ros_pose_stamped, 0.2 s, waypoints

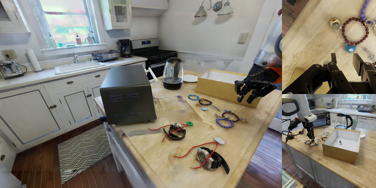R 360 -169 92, 13 -7 -99, 80 59 6, 35. Camera 302 467 382, 71 -53 -47, -63 -78 -6
pose: {position: {x: 0.3595, y: -0.1687, z: 0.0919}, orientation: {x: 0.450, y: 0.890, z: -0.003, w: 0.073}}
gripper: {position: 0.0347}

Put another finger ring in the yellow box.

pose: {position: {x: 0.3422, y: -0.1522, z: 0.0887}, orientation: {x: 0.453, y: 0.888, z: 0.003, w: 0.076}}
gripper: {position: 0.0342}
